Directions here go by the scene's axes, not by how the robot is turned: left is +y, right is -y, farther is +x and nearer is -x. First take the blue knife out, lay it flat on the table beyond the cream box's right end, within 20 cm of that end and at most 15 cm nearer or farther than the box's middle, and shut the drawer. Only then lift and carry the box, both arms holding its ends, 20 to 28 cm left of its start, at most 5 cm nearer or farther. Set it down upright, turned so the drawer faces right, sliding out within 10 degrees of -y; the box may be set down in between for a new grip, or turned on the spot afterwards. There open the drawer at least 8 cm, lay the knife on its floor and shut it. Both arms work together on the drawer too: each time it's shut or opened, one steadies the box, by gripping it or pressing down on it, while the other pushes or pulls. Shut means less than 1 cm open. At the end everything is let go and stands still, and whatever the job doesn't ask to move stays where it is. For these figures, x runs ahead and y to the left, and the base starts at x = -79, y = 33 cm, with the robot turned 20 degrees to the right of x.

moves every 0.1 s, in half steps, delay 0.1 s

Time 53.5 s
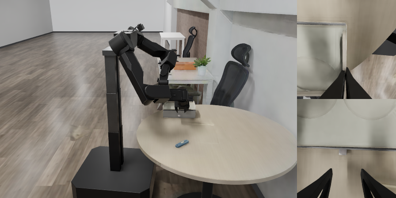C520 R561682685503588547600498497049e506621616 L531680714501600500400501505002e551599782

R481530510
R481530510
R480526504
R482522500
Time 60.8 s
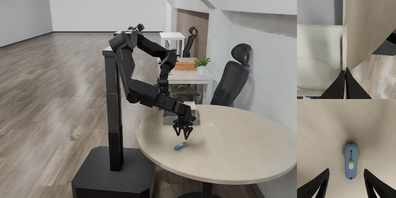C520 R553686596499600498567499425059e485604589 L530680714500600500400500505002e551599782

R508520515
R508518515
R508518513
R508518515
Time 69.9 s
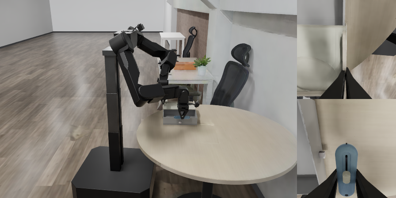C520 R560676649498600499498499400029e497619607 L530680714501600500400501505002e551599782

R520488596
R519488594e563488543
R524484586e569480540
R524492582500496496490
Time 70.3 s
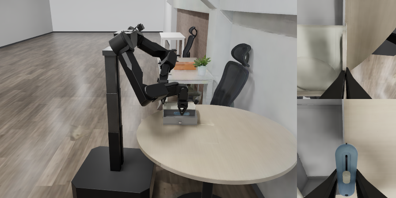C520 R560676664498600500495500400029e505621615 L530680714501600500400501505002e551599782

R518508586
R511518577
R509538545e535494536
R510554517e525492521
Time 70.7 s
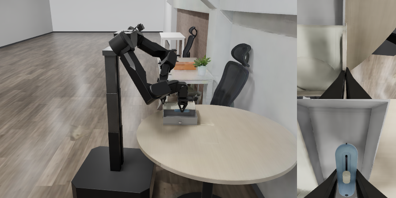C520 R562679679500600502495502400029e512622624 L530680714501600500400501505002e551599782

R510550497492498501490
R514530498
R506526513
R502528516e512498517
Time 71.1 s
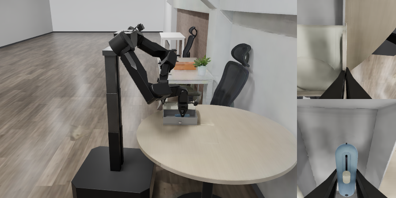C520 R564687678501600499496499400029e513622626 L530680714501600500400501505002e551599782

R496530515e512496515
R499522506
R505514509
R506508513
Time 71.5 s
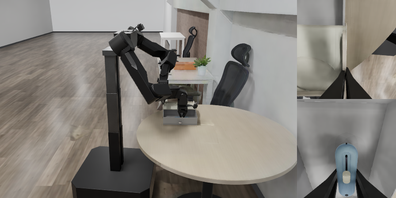C520 R563692678500600499495499400029e514622627 L530680714501600500400501505002e551599782

R504510516
R504512516
R500516514
R498514514
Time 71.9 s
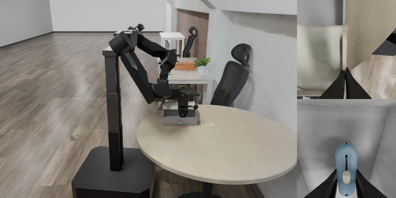C520 R564694678501600499496499400029e514622628 L530680714501600500400501505002e551599782

R496510515e509496509
R496506515e511494509
R501500510
R501500508
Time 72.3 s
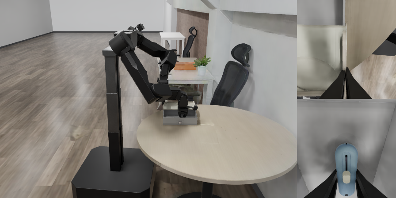C520 R563695679500600500495500400029e514622628 L530680714501600500400501505002e551599782

R501500508
R501502508
R501500506
hold
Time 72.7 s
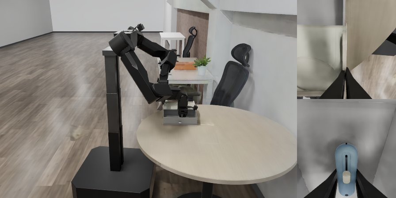C520 R563695680500600500496500400029e515622629 L530680714501600500400501505002e551599782

hold
hold
R500502498500500500516
R500502498500500500516
R500500498500500500514
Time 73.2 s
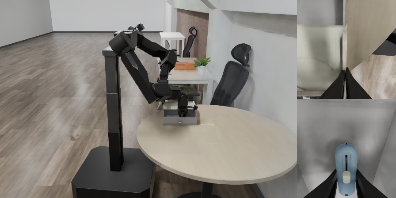C520 R563695680500600500496500400035e515622629 L530680714501600500400501505002e551599782

hold
hold
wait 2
R502478498
R502458498
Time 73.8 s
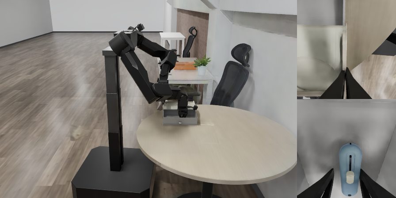C520 R563695680499600500496500400043e515622629 L530680714501600500400501505002e551599782

R506416503
R516380500501498494500
R529388487508486483460
R525418477516474478460
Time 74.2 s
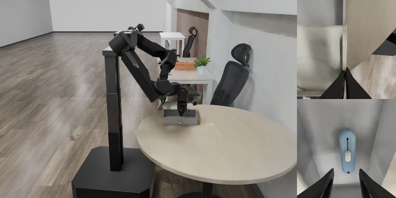C520 R562683680497600500496500400036e517617624 L530680714501600500400501505002e551599782

R507456457520474484472e470460417
R505476453522474485492e462464420
R508480449518472484500
R509480459520474485500
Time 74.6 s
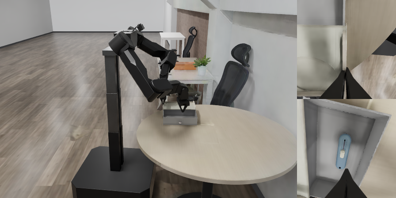C520 R564677673506599514518513403000e513610611 L530680714501600500400501505002e551599782

R505482457521474487500
R498492452519474492500
R499500444517478494500
R501502441518478496500
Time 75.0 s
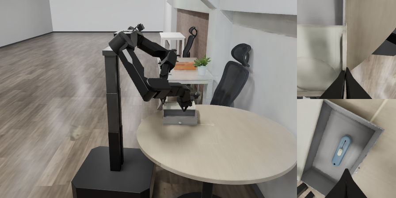C520 R565674668508594532542526413000e507605601 L530680714501600500400501505002e551599782

R503502443518476496500
R509502441518478496500
R516528448512488497500
R525550455504496496500
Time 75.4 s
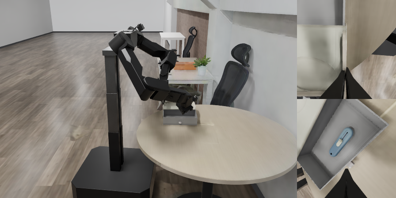C520 R563677660501588548559538429000e504603597 L530680714501600500400501505002e551599782

R519556470502496498500
R511558507
R511558525
R505536546
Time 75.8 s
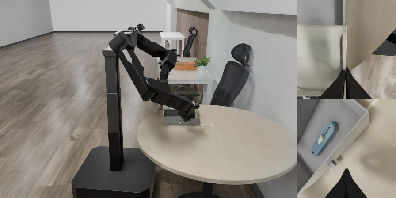C520 R566688655502587550560539430000e507605601 L530680714501600500400501505002e551599782

R499518557e504532530
R494504567e499530524
R493498579506496499500
R497490593506492497500
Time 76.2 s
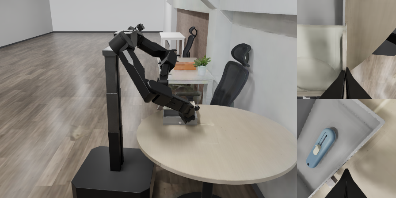C520 R567692662502588548559538429000e509610607 L530680714501600500400501505002e551599782

R500490599504494496500
R496490583506492497500
R492490586506492497500
R495492579
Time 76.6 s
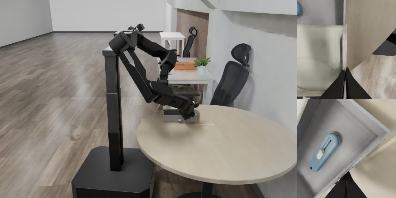C520 R569692675503587548559538429000e511613612 L530680714501600500400501505002e551599782

R489492578504492498500
R489490576506492499500
R489494564504494500500
R489494558504494498500e497522527
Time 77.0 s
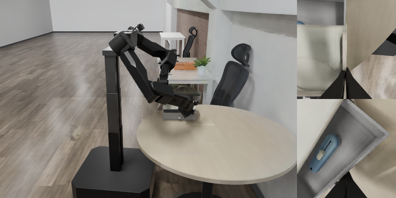C520 R570692684503588548559538429000e513615617 L530680714501600500400501505002e551599782

R490494552504494498500e497520523
R490492550506498499500
R493490541504496500500
R493490539506496497500
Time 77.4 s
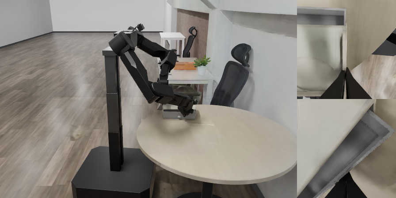C520 R569692689502588548560537429000e514617620 L530680714501600500400501505002e551599782

R494490537506496497500
R492492537504496498500
R492492537
R492492533504496498500
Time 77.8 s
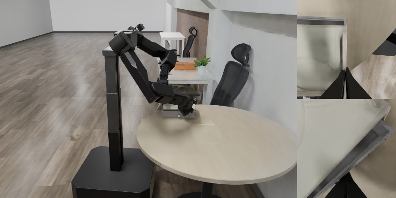C520 R569692692502588548560538429000e514618622 L530680714501600500400501505002e551599782

R491490527504494500500
R491492523504494500500
R495490523
R497490523
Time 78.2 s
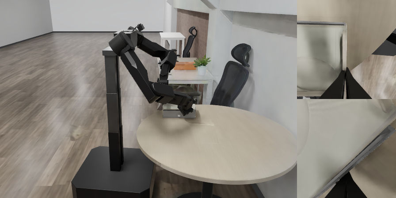C520 R569692693502587548560538430000e515618622 L530680714501600500400501505002e551599782

R497490523
R494494519
R494494517
R494494517
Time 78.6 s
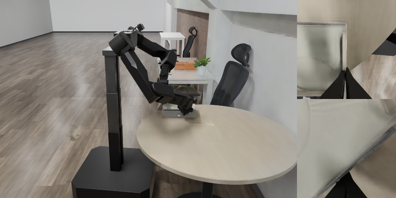C520 R569692694502588548561538430000e515618623 L530680715501600500400501505002e551599782

R494494517
R496494515
R496494515
R495496513
R495496513
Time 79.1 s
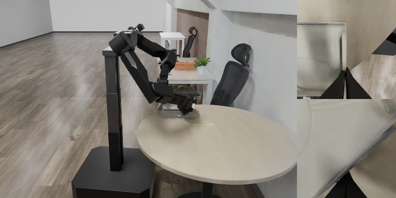C520 R569692694502587549561538430000e514619622 L530680715500600500400500505002e551599782

R497496510
R499496510
R499496510
R499496508
R499496508
R499496508
R499496508
R499496508
R499496508
R499496508
R497494494
R496490480
R494480452
R495474424
R503480421496506498500
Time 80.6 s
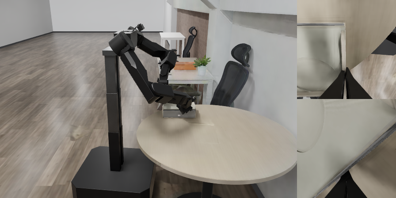C520 R566688695500586552564540434000e513618620 L530680715500600500400500505002e551599782

R509474408492510499500 L502498500500500500514
R507458409492510501500 L502498500500500500512
R511454410494510501500 L502500502500500500510
R514446418494508499540
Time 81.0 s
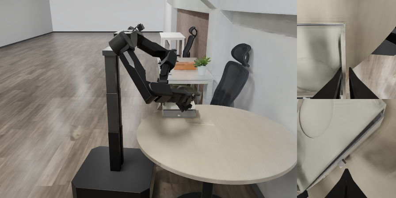C520 R564681687499585552564540435000e510615613 L530680714500600500400500505013e551599782

R517436425494508499540
R522438435494508497540e483470458
R530444434493510495540e486470463 L500488500500500500521
R527448440493510495527 L500478500500500500521
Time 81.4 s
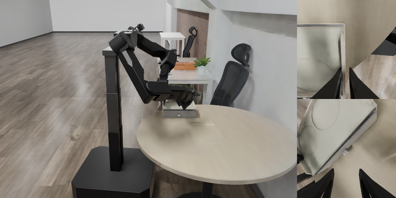C520 R563672683498585553564542435050e507612607 L530680715500600500400500505018e551598782

R519470439492508497512 L502452498500500500511
R526482445494510497500 L504434498
R528490450494510499500 L504450496
R526490451494510499500 L500458500496500500537e515464504
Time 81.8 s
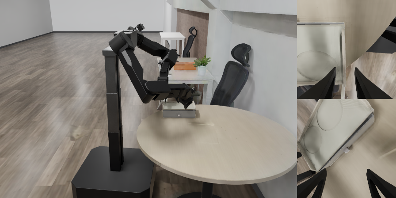C520 R562668681499585552564541435069e506611605 L530673714500600501400500506033e552595783

R528492450494510499500 L498460504498498502537e516462500
R528492450494510497500 L504456504500502498523
R523494457494508499500 L496466504500502500505
R511500473496506500500 L493474505
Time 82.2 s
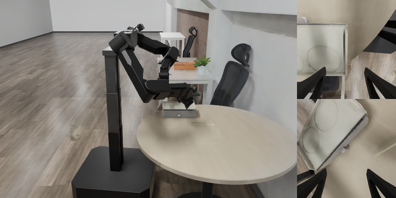C520 R565666678501586551563539433069e506609603 L531666714500600500400500505069e555589783

R505502487 L498476504
R501500494 L502478504e511466495
R501500494 L502476502e513464492
L504478504
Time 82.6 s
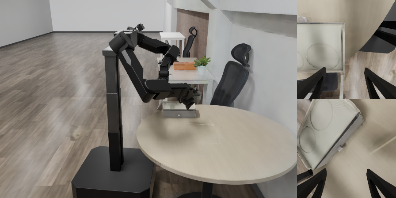C520 R566667676501586550562539432069e505609603 L531662714500600500400500504069e556586783

L492482501
L490486501
L496490498
L498494498e505484493
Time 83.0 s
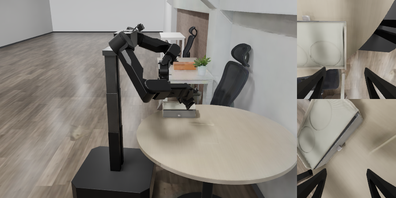C520 R566667675502587550562539431069e505608602 L530660715500600500400500505069e557583783

L498494500e505486493
L498494500
L492496497
L494498497
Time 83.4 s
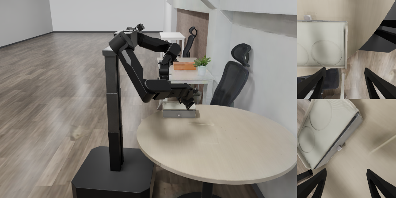C520 R566667675501587550562539431069e505608602 L531659715500600500400500504069e557582782

L496498498
hold
hold
hold
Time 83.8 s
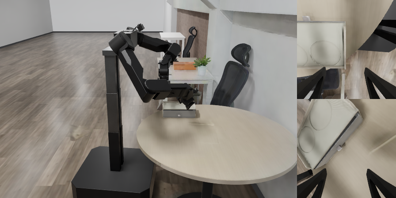C520 R566667675501587550562539431069e505608602 L530659715500600500400500505069e557582782

hold
hold
hold
hold
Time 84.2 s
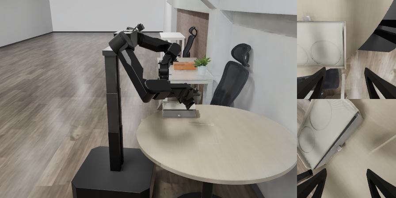C520 R566667675501587550562539431069e505608602 L530659715500600500400500505069e557582782

hold
hold
hold
hold
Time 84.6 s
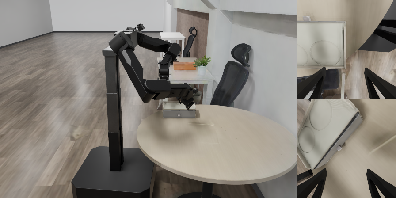C520 R566667675502587550562539431069e505608602 L530659715500600500400500505069e557582782

hold
hold
hold
hold
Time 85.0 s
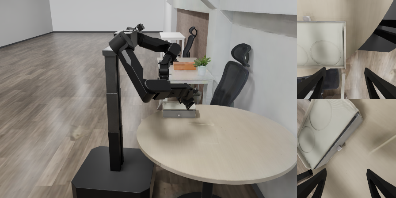C520 R566667675502587550562539431069e505608602 L530659715500600500400500505069e557582782

done
